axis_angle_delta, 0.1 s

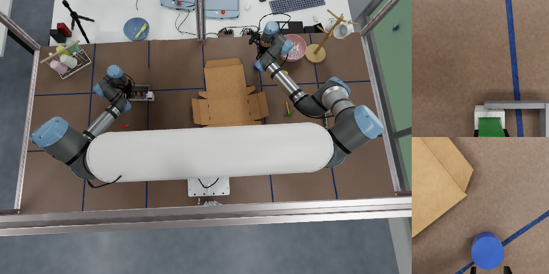R 748 -387 117, 0 0 -100, 81 -58 0, 34. L 553 496 65, -1 0 -100, 100 -10 -1, 29. Camera -148 13 1628, 24 0 -97, -5 -100 -1

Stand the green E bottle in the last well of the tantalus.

right position: 0.0 0.0 0.0; rotation: 0.96 -0.23 -0.12 0.1; gripper: 3.4
left position: 0.1 -0.1 -0.8; rotation: 0.04 -0.01 1.00 0.4; gripper: 5.0
